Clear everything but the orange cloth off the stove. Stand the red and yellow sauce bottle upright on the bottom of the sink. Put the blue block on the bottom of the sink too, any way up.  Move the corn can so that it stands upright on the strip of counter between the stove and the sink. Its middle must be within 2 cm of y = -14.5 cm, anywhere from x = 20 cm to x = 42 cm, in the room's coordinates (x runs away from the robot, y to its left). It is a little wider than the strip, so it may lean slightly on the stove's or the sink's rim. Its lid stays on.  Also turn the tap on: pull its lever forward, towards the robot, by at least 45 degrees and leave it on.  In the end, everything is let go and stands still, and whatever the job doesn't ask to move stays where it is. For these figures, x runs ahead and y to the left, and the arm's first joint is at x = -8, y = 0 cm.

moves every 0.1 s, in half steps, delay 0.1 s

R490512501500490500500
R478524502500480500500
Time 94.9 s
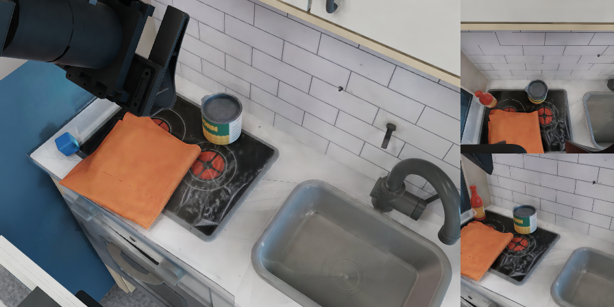C554 R470590335541570558582500442074

R464544501500466500500
R448566502498454502500
R438580503496446504495
R436580507498442504495
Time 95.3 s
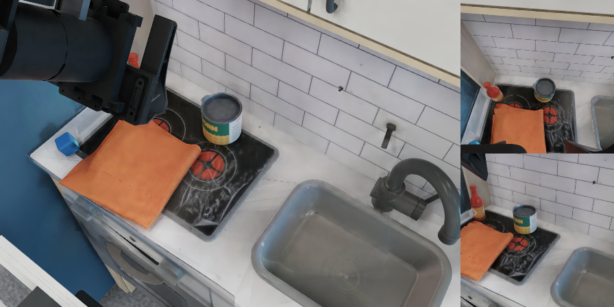C554 R466594334534569564588500453072

R434574509500440502500
R433572511502438502500
R433570511502438502495
R430570509502436502495
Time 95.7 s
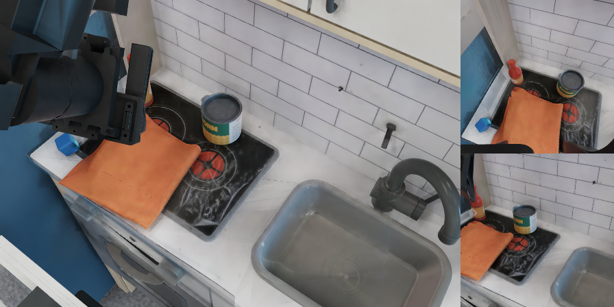C554 R458605335516570569597501477067

R430570507504438502500
R434566507504442502500
R444554504502452502500
R452546504502458500495
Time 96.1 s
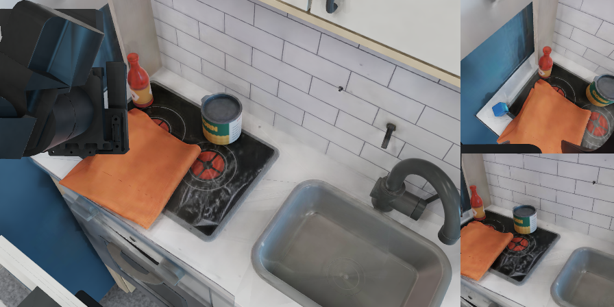C554 R450614335497570571600501504064

R458546503502464502495
R460552499498468504500
R464552497496472504500
R468546496496476504500
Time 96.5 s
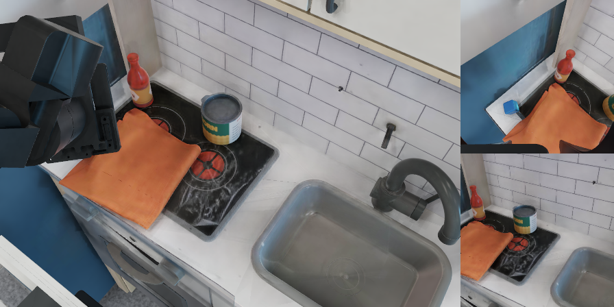C554 R446617337487568572598499519059

R469544494496478504500
R469544492494480506500
R469544492494480506500
R469544490492480507500
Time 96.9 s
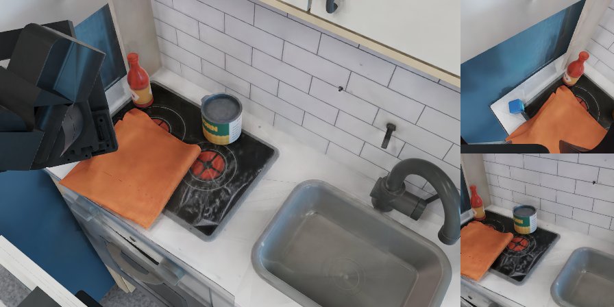C554 R444619337482568571596498526059

R473540490492484507500
R477536490492488507500
R479534487492492507500
R481532487492494507500
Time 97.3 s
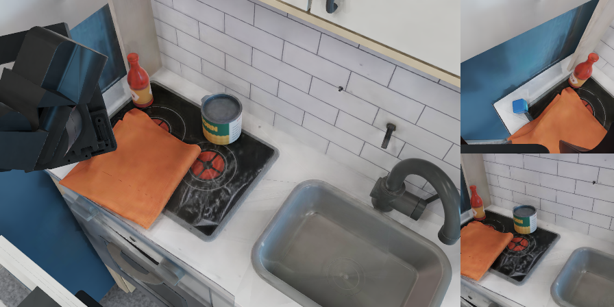C554 R442620338479568571595498531059

R481534487493494509500
R485528489494496506500
R492516495496496504500
R496504498
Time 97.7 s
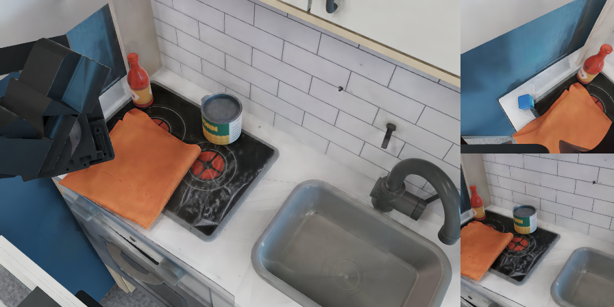C554 R440624336475569568594501533059

hold
hold
hold
hold
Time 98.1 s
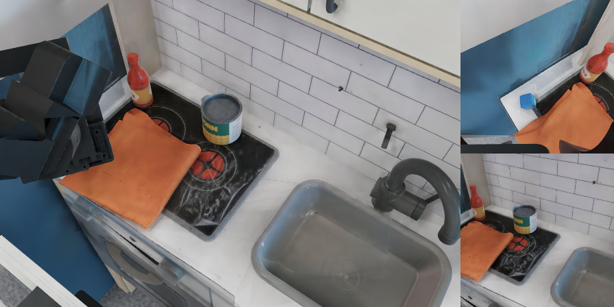C554 R440625336474569568594502534059

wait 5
R489506519506498502500
R477514538512494505500
R464524557519492509500
R457532567521492513500
R463532567523494512500
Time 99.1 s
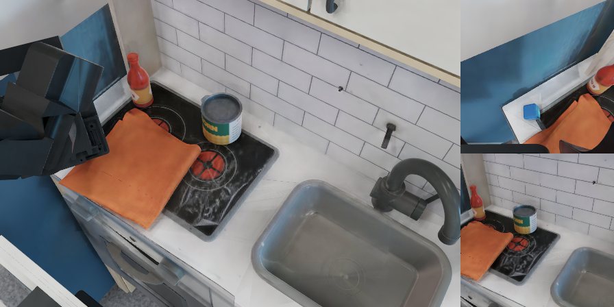C554 R437626340471566569592501538059

R471526566525496510500
R484522553521500507500
R489520543514502503500
R494518532510504503500
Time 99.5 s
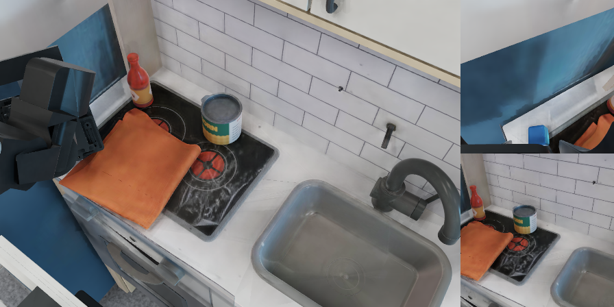C554 R430634348464559572590502543059

R498522526506504502500
R501518514504506502500
R503512508502506502500
R504506502500506502493
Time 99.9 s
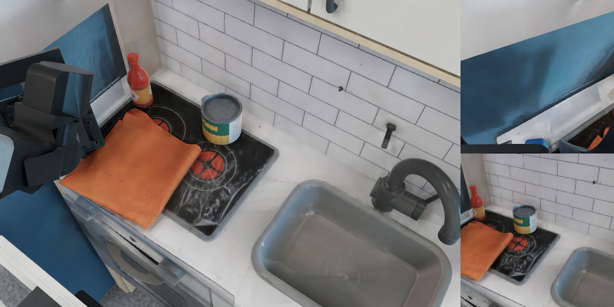C554 R429637352463556574590501544059

R504506502498506502493
R504508498496506502487
R502510498496506502487
R504508496496504502487
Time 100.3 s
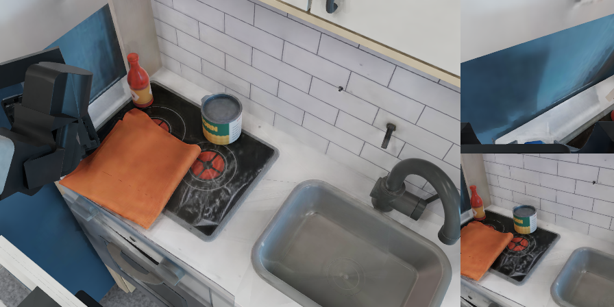C554 R429636353463554575590501544038

R504508496498504500487
R504506496498504500487
R504506498498502498487
R504504496498502498493
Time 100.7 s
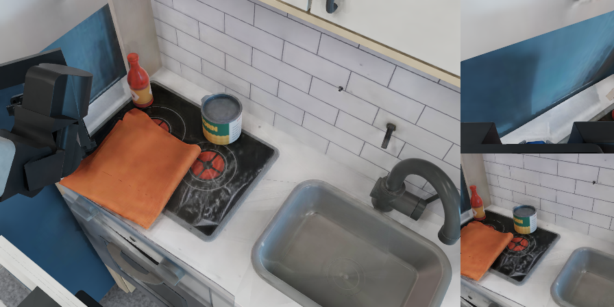C554 R429637353463554576590502543024

R504504496498502498493
R508478493498500498488
R513452489498500498493
R515434487498500498493
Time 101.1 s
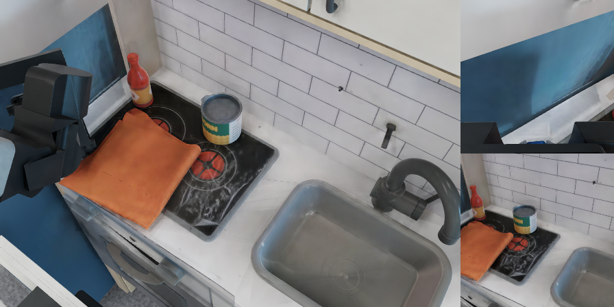C554 R429637352463555575590502543022

R519418491500500498493
R514432497
R504458496
R497480492
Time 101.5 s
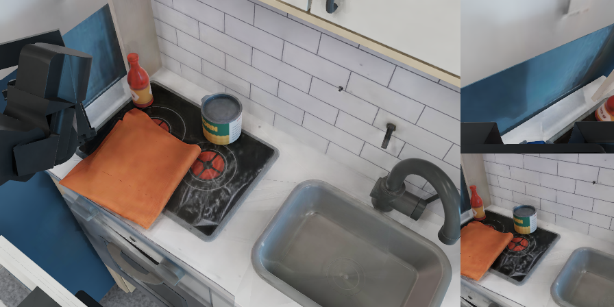C554 R432628352466555576592501540022

R496482494
R498478500504494500490
R500476502504494500490
R500474504506496500490
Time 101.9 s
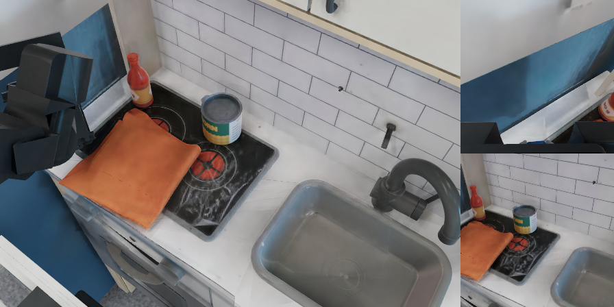C554 R432629350465558574591503540022

R498476506506496500490
R494484504506496502490
R494494502
R496500500
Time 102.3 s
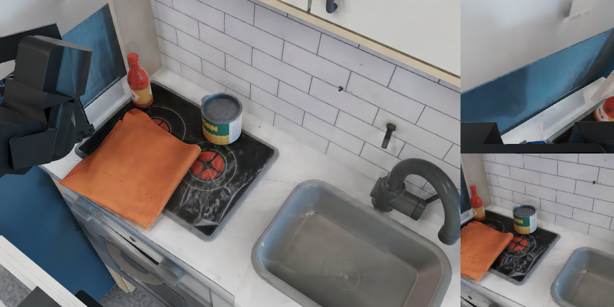C554 R432626351465556575591501542022

hold
hold
hold
hold
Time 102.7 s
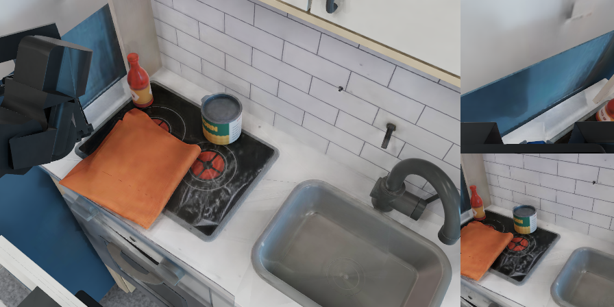C554 R432626351464555575590502543022

R522500492500510500490
R541498485500520500490
R564496475500532500490
R574496467498540500490
R560504468496534502490
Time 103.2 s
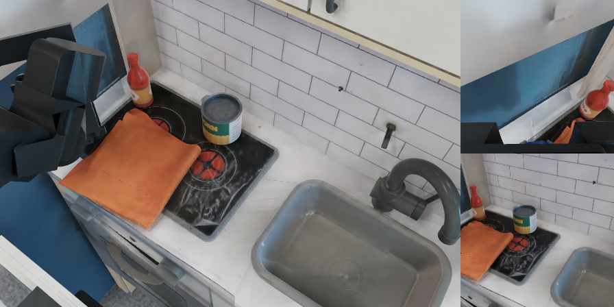C554 R439623349471553580594500534022

R561514463492538505490
R567518459490542505490
R561520461490540505490
R567518459492542503490
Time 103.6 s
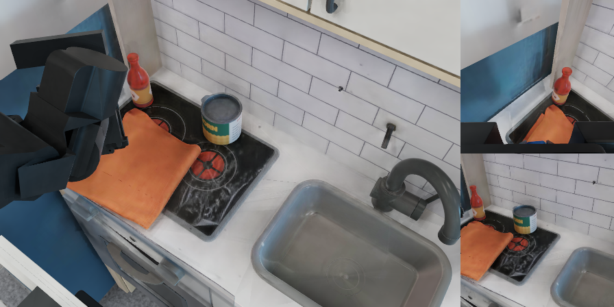C554 R448621346483552584598500520022

R571520457492544505490
R563520461492540505490
R569518463494542502490
R573514463496544502490
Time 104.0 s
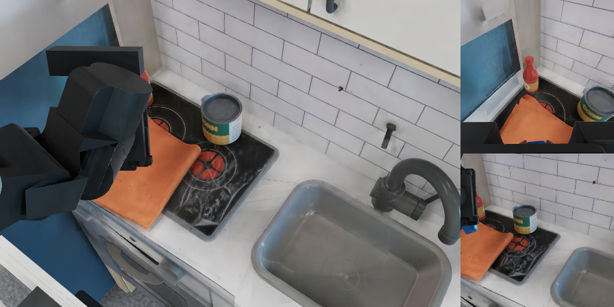C554 R460621341500553585600502499022

R570514465496540500490
R580512466498544500490
R584510468498544498490
R582510472498542498490
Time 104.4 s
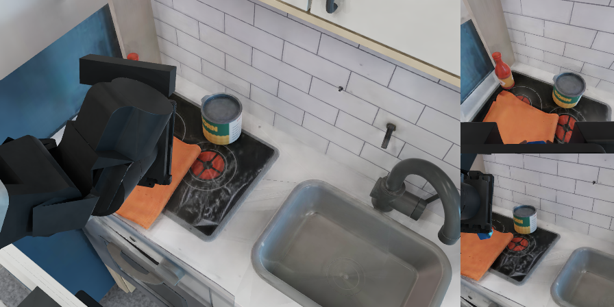C554 R470621335514554583598504482022

R588512471498542498490
R594508473500544498490
R595500477502542496490
R601494477502544494490
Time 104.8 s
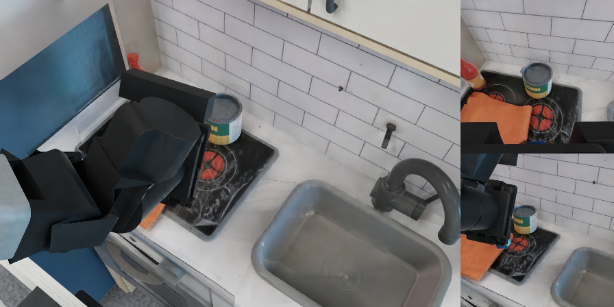C554 R480624330527557578593506464022

R604492474503546492490
R598494475501544492490
R602496472501546492490
R604496470502546494490
